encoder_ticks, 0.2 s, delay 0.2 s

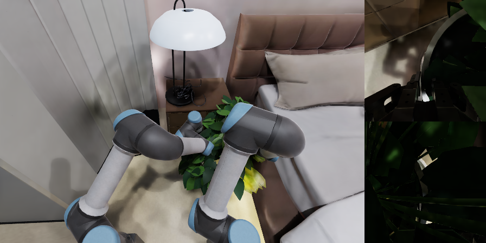R joints -212 -59 117 -153 -83 -9, 548 -399 205, 13 7 -99, -38 -92 -11, 13. L joints -224 -41 86 -152 -90 -22, 641 -181 202, 20 -19 -96, -39 -92 10, 13. Camera -105 -23 1187, 68 -3 -73, -4 -100 0
-367,1376,3383,312,1106,1944,13,-501,1582,3032,323,1024,1800,13

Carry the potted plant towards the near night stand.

-368,1390,3382,300,1105,1946,0,-501,1590,3030,319,1025,1801,0
